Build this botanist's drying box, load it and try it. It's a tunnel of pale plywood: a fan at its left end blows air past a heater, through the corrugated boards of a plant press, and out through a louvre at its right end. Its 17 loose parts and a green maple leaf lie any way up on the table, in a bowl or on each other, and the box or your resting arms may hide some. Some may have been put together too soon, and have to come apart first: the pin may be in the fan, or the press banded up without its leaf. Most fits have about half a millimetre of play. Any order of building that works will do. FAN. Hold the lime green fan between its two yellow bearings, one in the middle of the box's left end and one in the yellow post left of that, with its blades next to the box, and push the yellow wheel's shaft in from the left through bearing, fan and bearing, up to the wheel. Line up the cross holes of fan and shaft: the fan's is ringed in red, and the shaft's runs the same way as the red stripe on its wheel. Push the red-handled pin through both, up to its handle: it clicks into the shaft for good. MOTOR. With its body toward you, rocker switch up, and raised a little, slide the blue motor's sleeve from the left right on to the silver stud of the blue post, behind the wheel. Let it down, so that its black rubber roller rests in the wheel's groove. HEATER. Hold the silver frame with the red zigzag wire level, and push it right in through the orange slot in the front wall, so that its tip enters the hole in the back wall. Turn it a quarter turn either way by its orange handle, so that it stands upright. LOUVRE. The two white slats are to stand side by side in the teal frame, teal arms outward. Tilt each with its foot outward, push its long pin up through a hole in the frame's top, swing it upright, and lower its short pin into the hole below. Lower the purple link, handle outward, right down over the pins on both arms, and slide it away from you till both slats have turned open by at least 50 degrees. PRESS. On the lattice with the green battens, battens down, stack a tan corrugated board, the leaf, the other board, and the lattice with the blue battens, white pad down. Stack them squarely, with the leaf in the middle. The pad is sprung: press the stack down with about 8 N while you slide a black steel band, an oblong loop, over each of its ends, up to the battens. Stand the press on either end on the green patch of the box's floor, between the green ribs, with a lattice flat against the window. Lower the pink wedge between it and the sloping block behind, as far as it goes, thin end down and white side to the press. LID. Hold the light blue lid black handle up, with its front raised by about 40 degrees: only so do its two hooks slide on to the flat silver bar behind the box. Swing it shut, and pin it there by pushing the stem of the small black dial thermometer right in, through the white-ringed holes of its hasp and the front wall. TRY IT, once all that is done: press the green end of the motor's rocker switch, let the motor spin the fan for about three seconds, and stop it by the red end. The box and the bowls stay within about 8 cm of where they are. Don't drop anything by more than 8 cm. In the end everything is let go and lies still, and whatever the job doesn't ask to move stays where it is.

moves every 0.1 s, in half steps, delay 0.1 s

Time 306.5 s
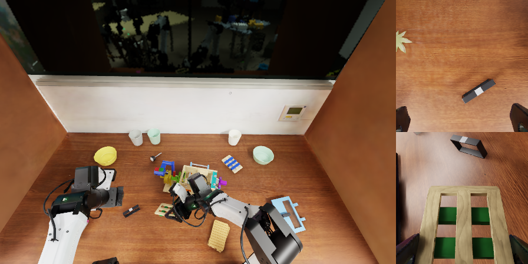C547 R476696318419558494525543587066 L422673326498587549600501503079

R519542468542476507500
R519554468538478504500
R516546471525484500500
R518544470525484500500
R516538469530480506500
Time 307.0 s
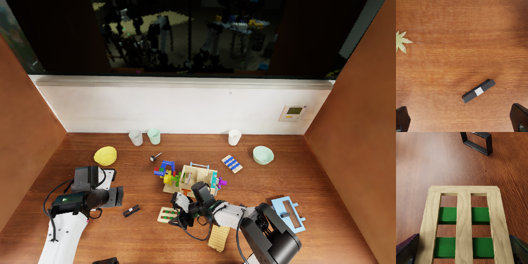C547 R478702316416554498513523596066 L422672326498587549600501503079

R519542468535478507500
R520544464533478507500
R520538464528480505500
R517532467521484505500
R519528468510488501500
